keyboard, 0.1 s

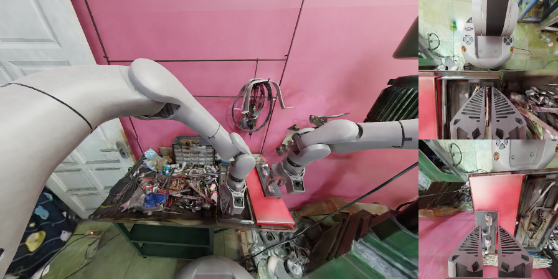R 335 510 412, 8 94 33, -99 5 10, 45. L 82 596 323, -10 99 0, -99 -10 1, 16. Base. Camera 649, 0 50 86, 100 0 0

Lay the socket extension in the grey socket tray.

L> f3 s2 x16
